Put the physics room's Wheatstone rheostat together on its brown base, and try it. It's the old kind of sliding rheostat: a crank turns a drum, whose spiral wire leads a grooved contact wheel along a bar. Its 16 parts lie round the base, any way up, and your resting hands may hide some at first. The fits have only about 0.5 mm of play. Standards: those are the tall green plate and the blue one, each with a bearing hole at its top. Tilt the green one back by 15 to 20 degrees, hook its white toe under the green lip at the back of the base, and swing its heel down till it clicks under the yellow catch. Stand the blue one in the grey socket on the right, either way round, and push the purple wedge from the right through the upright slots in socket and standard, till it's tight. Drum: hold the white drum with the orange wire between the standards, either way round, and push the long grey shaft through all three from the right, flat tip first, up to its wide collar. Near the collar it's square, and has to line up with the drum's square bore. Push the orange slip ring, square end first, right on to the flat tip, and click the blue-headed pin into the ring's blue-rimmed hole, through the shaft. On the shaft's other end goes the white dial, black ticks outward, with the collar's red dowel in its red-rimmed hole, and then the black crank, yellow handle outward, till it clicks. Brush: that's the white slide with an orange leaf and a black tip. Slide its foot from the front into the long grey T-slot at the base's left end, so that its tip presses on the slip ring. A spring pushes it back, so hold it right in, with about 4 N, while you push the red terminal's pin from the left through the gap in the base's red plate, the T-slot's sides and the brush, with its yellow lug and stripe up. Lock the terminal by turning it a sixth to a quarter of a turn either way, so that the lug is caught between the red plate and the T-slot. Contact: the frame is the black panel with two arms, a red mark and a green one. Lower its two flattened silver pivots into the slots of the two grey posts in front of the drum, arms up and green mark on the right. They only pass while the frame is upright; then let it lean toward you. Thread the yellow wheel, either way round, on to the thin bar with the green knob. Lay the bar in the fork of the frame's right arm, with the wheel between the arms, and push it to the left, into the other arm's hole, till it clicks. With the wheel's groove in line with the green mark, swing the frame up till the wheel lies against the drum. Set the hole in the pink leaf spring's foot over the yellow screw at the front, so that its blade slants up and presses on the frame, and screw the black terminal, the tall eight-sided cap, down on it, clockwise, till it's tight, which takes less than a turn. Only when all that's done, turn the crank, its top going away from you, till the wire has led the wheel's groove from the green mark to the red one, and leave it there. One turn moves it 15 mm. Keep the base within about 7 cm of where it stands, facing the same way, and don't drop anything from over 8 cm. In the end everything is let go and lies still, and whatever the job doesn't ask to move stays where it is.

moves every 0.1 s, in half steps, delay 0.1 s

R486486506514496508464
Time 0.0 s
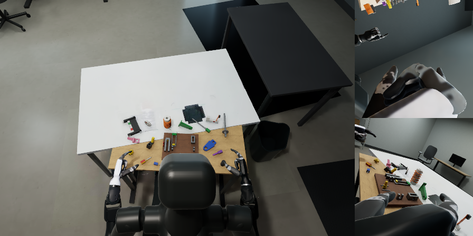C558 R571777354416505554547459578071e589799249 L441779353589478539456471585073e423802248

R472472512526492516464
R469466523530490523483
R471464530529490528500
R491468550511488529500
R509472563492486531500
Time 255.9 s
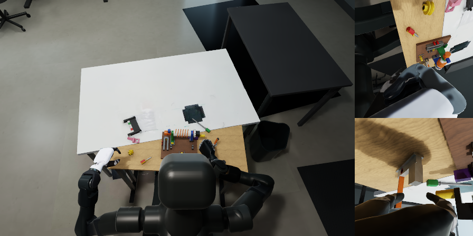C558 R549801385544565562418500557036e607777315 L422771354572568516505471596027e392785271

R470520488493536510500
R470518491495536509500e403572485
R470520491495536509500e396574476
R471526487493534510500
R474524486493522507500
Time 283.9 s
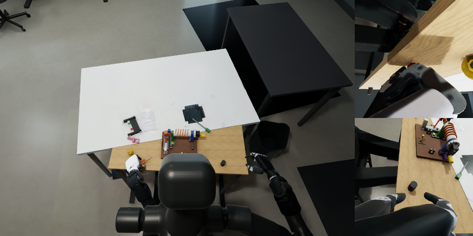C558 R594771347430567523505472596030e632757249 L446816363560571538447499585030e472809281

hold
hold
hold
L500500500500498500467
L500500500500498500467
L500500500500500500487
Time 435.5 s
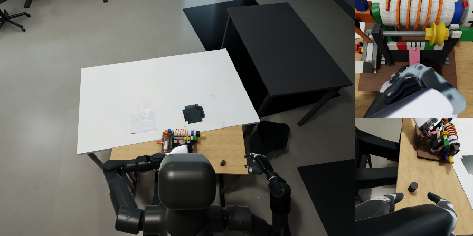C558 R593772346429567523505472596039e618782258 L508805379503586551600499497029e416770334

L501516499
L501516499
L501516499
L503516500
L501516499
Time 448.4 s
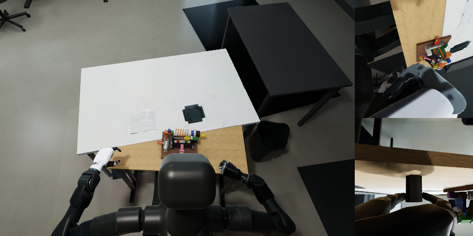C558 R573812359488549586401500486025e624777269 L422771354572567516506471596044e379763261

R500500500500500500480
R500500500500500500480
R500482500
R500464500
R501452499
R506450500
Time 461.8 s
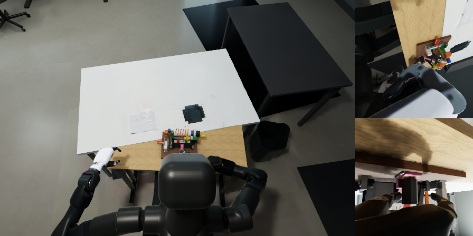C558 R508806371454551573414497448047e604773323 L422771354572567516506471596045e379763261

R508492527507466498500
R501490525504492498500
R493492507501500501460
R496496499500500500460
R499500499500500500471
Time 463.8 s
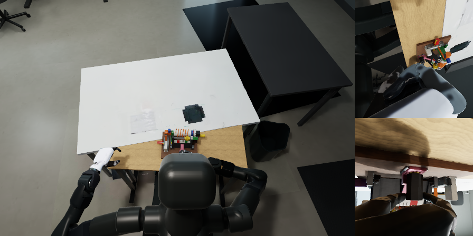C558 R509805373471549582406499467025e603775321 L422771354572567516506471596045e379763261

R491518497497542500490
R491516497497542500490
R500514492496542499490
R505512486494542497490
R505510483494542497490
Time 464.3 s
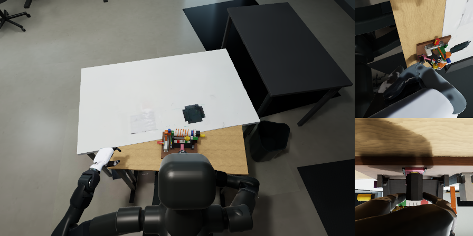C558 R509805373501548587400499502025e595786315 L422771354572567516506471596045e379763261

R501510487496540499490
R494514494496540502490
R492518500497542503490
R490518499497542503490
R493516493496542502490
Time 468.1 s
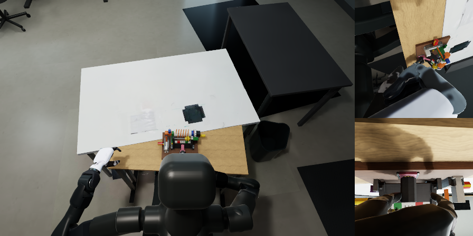C558 R507806370484552584401497483047e599783316 L422771354572567516506471596045e379763261

R523496528507442496500
R519494526507442496500
R515492525507440496500
R511492527506440497500
R506492525506466497500
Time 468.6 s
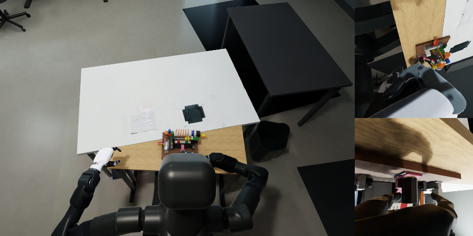C558 R510806370445551567422498438047e604770325 L422771354572567516506471596045e379763261

R499490524504492498500
R495492509503500500460
R496498502500500500460
R497500500500500500470
R500500503500500500480
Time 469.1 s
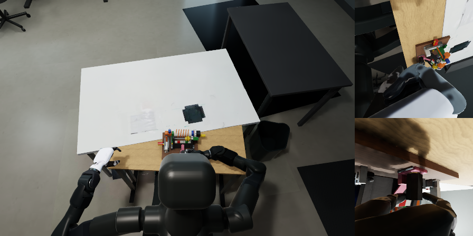C558 R510805373439550562428499430025e602767330 L422771354572567516506471596045e379763261

R501502501500500500480
R501502501500500500480
hold
hold
hold
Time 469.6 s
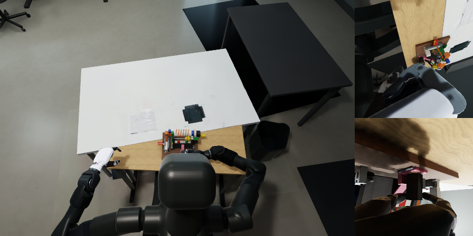C558 R510805373439550562429499430025e602767330 L422771354572567516506471596045e379763261

hold
R500500500500512500490
R500502500500524500490
R503502497500532500490
R508502494499532499490
R514502491499530499490
R512502490500528500490
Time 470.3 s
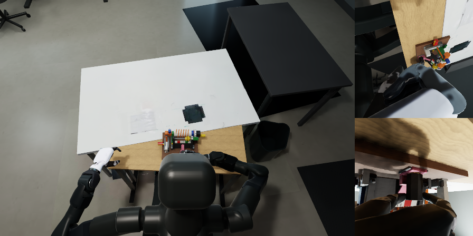C558 R510805373455550574414500448025e605770325 L422771354572567516506471596045e379763261

R508506491500528500490
R501508496500530500490
R493512502499530501490
R493514499499530501490
R501512499499532499490
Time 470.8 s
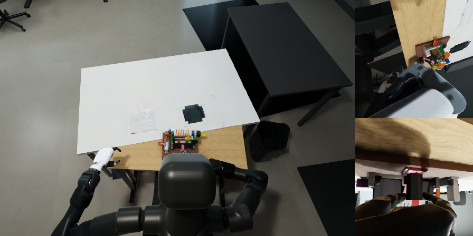C558 R510805373472549583405500468025e605775320 L422771354572567516506471596045e379763261

R505508489497532497490
R508506483497530497490
R504506484496530499490
R498512493497530500490
R493514502500528503490
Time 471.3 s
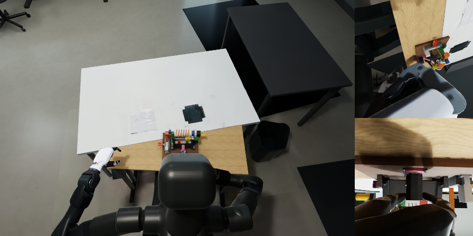C558 R511805372498549587400501497025e598784315 L422771354572567516506471596045e379763261

R492516500499528504490
R497514494496532502490
R498510487494532500490
R500508480496530499490
R495508482496528499490
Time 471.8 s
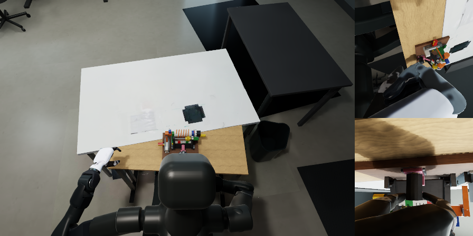C558 R510805372518548586402499520025e589792311 L422771354572567516506471596045e379763261

R497510492497530500490
R493514502497530503490
R493516504497530503490
R492516503497530503490e436520489
R493514493494530500490
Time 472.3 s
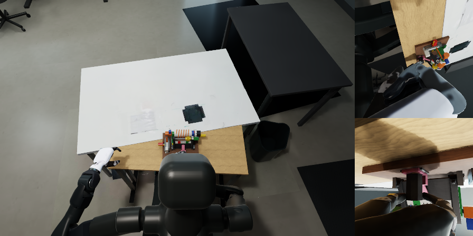C558 R511805372538547580410498544025e576799307 L422771354572567516506471596045e379763261

R493510485493530496490
R491508480493528496490
R491506483494528500490
R496510493497530503490e431516462
R497512494500518503490e454514467
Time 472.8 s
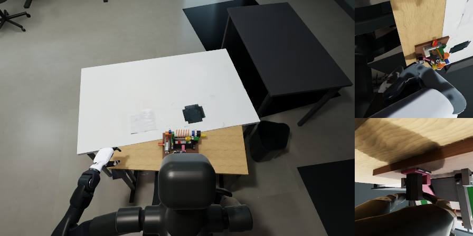C558 R510805372558547567424500566025e562802305 L422771354572567516506471596045e379763261

R497516492496506502490
R500514497
R501512499
R500500500500500500490
R500500500
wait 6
R500500500500500500532
R500500500500500500532
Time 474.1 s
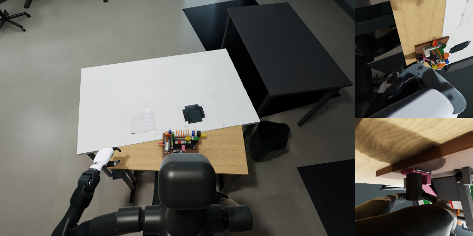C558 R510805372562546564429499570026e557803302 L422771354572567516506471596045e379763261

R500500500500500500522
R500498500500500500506
hold
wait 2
R500496500497476503500
R501492501493450507500
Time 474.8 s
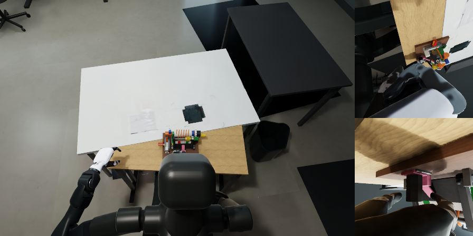C558 R510806372559548565426499568047e560802302 L422771354572567516506471596045e379763261

R517490505497440503500
R529490511506440497500
R529494511507440496500
R529494513506440494500e634420556
R530492518506440494500e619410558
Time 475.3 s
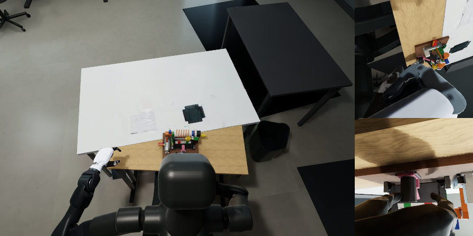C558 R508806370515553583402497520047e586795308 L422771354572567516506471596045e379763261

R529490522508440494500
R530492526508442494500
R526494528507442493500
R523494531507442493500
R519492532507444496500
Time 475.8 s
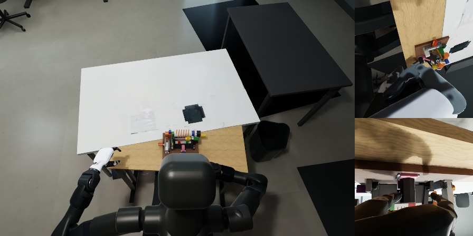C558 R509806368467552579407497464047e605777319 L422771354572567516506471596045e379763261

R514490532507444498500
R508492527506440497500
R505492527506466497500
R496488524506492500500
R493490507503500503460
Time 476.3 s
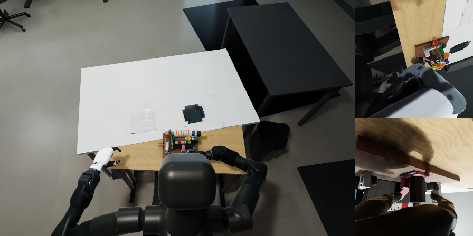C558 R512805373439550561429500429047e603766330 L422771354572567516506471596045e379763261

R496496502501500501460
R497496500500500500471
R500498503500500500480
R500498503501500501480
R499498501500500500480
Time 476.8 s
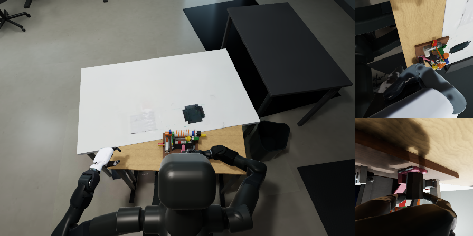C558 R511805373438550560430499429025e603766330 L422771354572567516506471596045e379763261

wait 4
R500500500500512500490
R500504500500524500490
R503506497500530500490
R507506496500532500490
R513504493500532500490
R513506493499530501490
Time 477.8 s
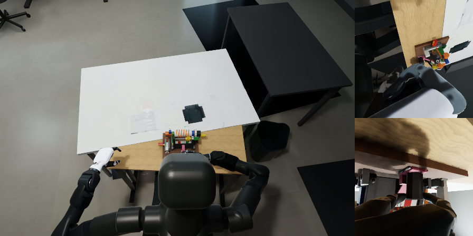C558 R511805372452550572417500444025e606769326 L422771354572567516506471596046e379763261

R508506491499528501490
R503508494500528500490
R496510499500528500490
R493514502499528501490
R496514502497530500490
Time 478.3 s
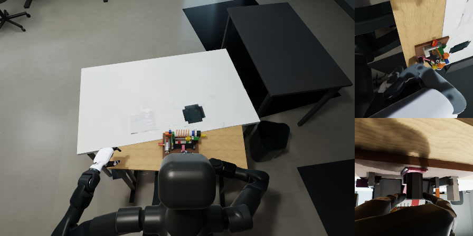C558 R511805372470549582406499466025e606775320 L422771354572567516506471596046e379763261

R504512496497532500490
R511510488497532497490
R514510486497532497490
R507510487497530500490
R500514497497528503490
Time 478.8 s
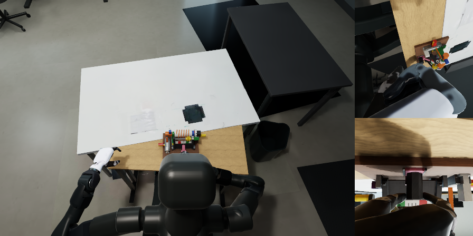C558 R511805372492549587400499492025e601782315 L422771354572567516506471596046e379763261

R493516504499528504490
R494516503499530501490
R501512496496532499490
R505510486494530497490
R507508484496530499490
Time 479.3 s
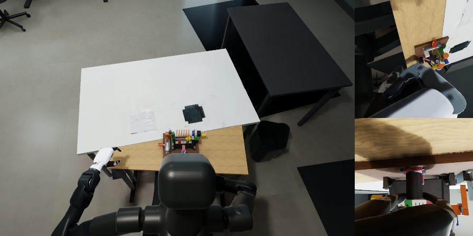C558 R511805372513549586401497516025e593790311 L422771354572567516506471596046e379763261

R503512489497528500490
R500500500500500500490
R500500500500500500490
R507500501
R507502501501506499490
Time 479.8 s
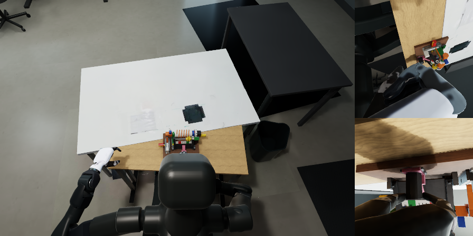C558 R512805372522549584404497526025e588794309 L422771354572567516506471596046e379763261

hold
hold
R503500500500500500526 L485514522498494496460
R503502500500502500526 L471528545497488492460
R501502499500500500517 L469530547497486492473
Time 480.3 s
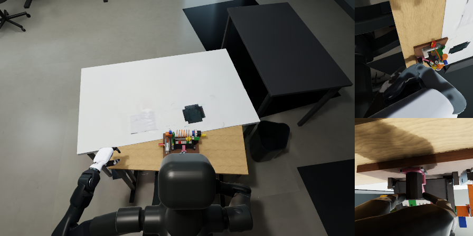C558 R512805372523549584404498527032e587794309 L420773356573566517503473596020e379764263

R498492487500500500505 L477532553498488490494
R495484476 L483538558497490489500e522546546
R494480469 L486544564494490486500e528550554
R494488478e500496508 L495526545497494489500
R495488479496504504500e493498507 L508526546496496490500
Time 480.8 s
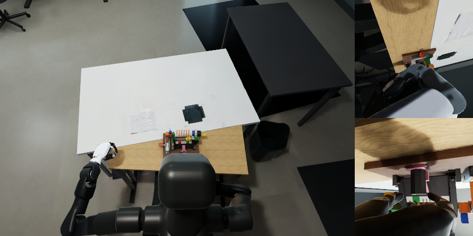C558 R513803369524549584404498529040e587795307 L415783368576561521491478597000e383772271

R498484479493510504500 L515536551493498490500
R497476475492512509500 L518544562491498489500
R491482480493506507500 L515528545494498492500e531534549
R497484486493504513460 L525524543494500492500e534534552
R504482493491506519460 L538528550493502490500
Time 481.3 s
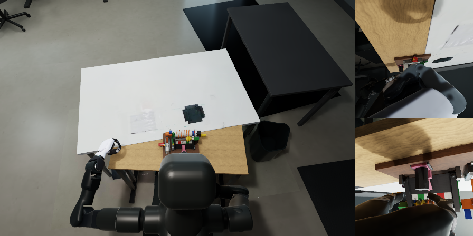C558 R513800364528554579407496536023e585796307 L417792379580557519487485598000e389779283

R511478494489508523480 L545538557488504489500
R507484496492506517500 L534522540493502493500
R507482493492504517500 L538516539494504494500e537522551
R508478491491504521500 L549522541491506495500e544524558
R510470493492504526500 L562528551488508492500
